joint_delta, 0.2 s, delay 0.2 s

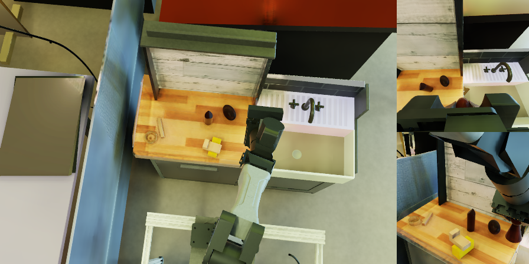R joints -17 74 33 -1 -11 -11, 317 -67 233, 75 -2 -66, -2 -100 1, 26. Camera -35 76 1418, 27 3 -96, 10 -100 0

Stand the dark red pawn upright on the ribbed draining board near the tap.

R397784692608414425474
